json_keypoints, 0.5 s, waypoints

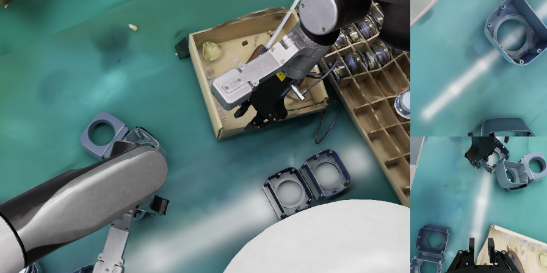R 372 -127 168, -10 49 -87, 98 18 -1, 21. L 336 83 31, -1 1 -100, 64 77 0, 25. Camera 123 66 1074, 26 -12 -96, -43 -90 0
{"right": {"points": [383.3, -185.9, 271.4, 351.7, -130.5, 167.8, 391.6, -123.3, 167.4]}, "left": {"points": [336.4, 82.2, 150.5, 350.0, 99.9, 30.5, 321.3, 65.7, 30.5]}}

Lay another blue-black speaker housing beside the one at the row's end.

{"right": {"points": [388.5, -169.8, 266.2, 352.7, -114.6, 161.8, 410.8, -109.6, 160.7]}, "left": {"points": [337.1, 82.8, 149.6, 342.6, 91.2, 29.6, 329.9, 75.8, 29.7]}}
